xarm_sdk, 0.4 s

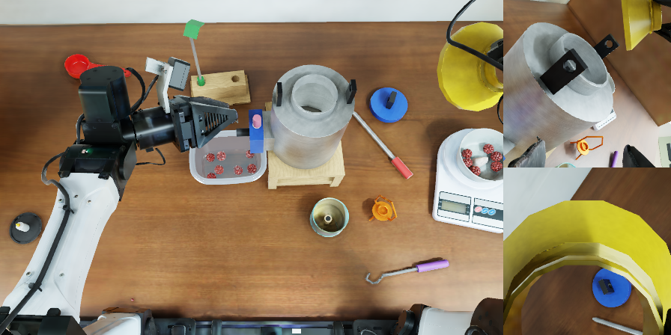R 407 -362 336, 70 -12 -70, -61 -59 -52, 69. L 344 85 299, 34 -91 -23, -59 -40 70, 42. Camera 30 33 898, 35 1 -94, 1 -100 -1
right.set_servo_cartesian([406.8, -362.1, 335.7, -143.3, -29.2, -66.1])
right.set_gripper_position(620)
left.set_servo_cartesian([343.7, 84.8, 299.4, 108.2, -42.3, 8.3])
left.set_gripper_position(372)

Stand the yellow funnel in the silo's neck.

right.set_servo_cartesian([407.8, -254.3, 397.6, -120.4, -20.4, -66.3])
right.set_gripper_position(253)
left.set_servo_cartesian([336.8, 81.1, 344.4, 102.1, -4.9, 22.3])
left.set_gripper_position(379)
